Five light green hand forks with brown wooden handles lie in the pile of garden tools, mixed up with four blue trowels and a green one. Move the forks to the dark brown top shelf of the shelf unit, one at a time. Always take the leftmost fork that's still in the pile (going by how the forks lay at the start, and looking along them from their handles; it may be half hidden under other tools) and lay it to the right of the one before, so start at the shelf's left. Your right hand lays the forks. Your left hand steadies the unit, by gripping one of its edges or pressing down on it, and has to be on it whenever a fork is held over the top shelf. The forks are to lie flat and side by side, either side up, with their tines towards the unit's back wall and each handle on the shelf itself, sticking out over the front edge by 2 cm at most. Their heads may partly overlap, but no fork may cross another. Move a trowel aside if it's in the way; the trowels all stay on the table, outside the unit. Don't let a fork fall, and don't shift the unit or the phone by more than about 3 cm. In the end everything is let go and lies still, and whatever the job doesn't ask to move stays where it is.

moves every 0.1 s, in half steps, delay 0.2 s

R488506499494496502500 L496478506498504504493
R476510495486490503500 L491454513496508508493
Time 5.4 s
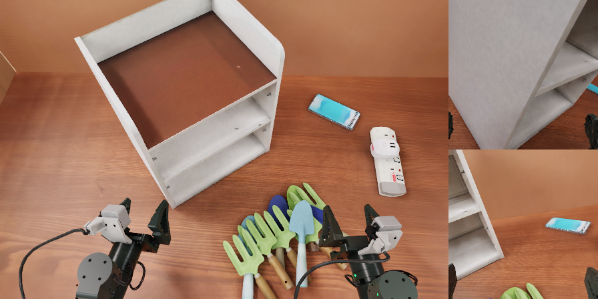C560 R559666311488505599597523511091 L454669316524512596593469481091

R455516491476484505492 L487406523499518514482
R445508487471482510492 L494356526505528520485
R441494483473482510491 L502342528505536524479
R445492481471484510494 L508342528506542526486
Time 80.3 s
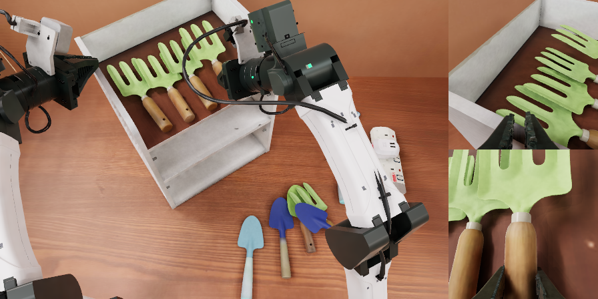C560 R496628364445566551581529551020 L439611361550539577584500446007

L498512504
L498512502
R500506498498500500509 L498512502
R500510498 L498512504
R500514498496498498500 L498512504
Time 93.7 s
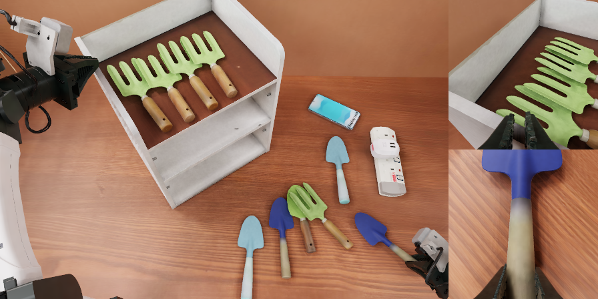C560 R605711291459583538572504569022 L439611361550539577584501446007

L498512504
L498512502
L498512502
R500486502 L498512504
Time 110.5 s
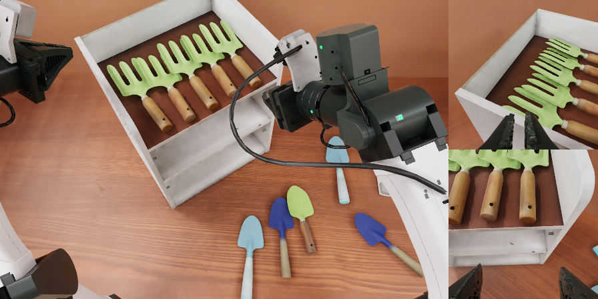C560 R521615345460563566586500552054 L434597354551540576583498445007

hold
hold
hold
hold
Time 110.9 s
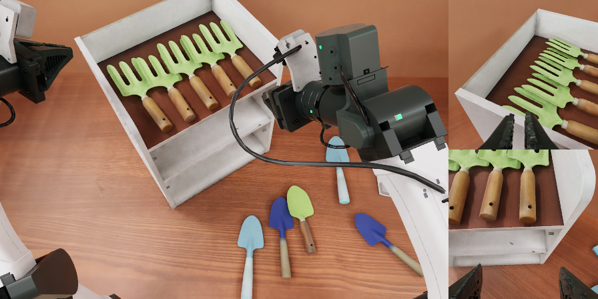C560 R521616345460563566586500552054 L434597354551540576583498445007

done
